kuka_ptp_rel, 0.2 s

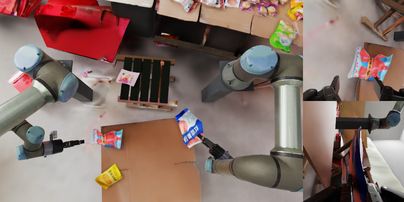R joints 262 -2 84 -71 -147 -80, -298 -325 224, 65 76 11, -7 -9 99, 18. L joints -128 -27 129 -155 -63 -58, -339 402 227, 14 -70 -70, 13 -69 71, 64. Camera -304 -23 1426, 18 -1 -98, 0 -100 1

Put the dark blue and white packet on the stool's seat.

R: PTP_REL {A1 -4.30, A2 -2.19, A3 -3.03, A4 2.89, A5 9.65, A6 -2.04}
R: GRIP(17.9)
L: GRIP(64.4)
